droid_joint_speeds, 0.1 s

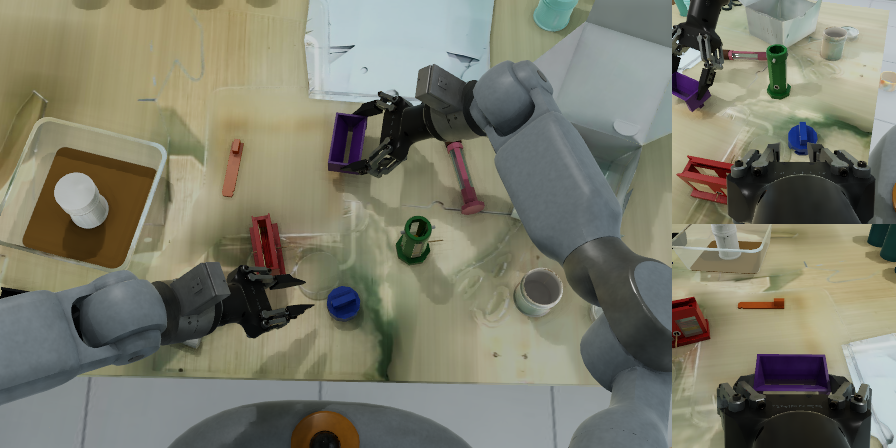R joints -7 70 -38 39 22 -4 -61, 631 -21 37, 8 70 -71, 99 -12 -1, 84. L joints -3 -30 78 -115 -58 17 3, 384 34 79, 28 -65 -70, -92 -39 -1, 33. Camera 91 -19 1251, 32 1 -95, 3 -100 0

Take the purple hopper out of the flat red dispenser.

[0.00, 0.03, 0.00, -0.08, 0.00, 0.05, -0.01, 0.57, 0.04, -0.08, 0.00, 0.01, -0.01, 0.01, -0.09, 0.69]
